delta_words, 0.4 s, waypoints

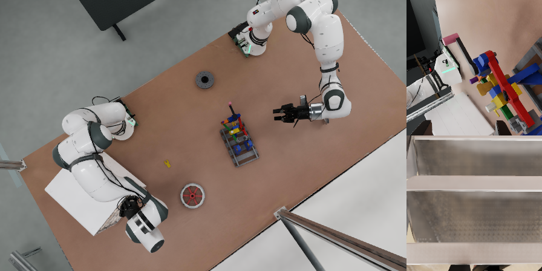R -424 1221 -101, -63 58 52, -62 3 -79, 0. L 387 1230 342, -93 37 1, 34 84 -43, 56. Camera 1466, -1 98 18, 100 1 0

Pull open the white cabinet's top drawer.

R right 17 near 13 tipnear 3 tipright 4 L right 0 open 1
